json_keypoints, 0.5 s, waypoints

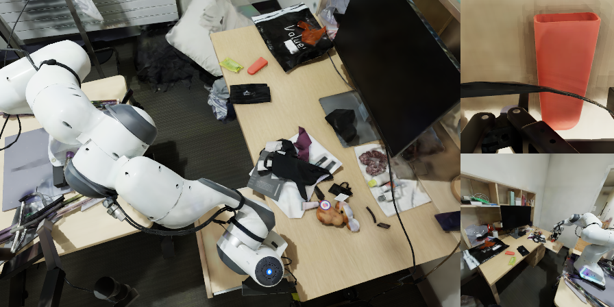R 436 -513 -53, 6 27 -96, -97 24 1, 70. Camera 308 -645 1024, 14 43 -89, 95 -30 0
{"arm": {"points": [429.0, -544.9, 62.4, 479.5, -523.3, -53.3, 392.5, -502.0, -52.6]}}

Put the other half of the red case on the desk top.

{"arm": {"points": [433.5, -549.6, 55.2, 453.7, -522.4, -60.7, 428.3, -516.1, -60.7]}}
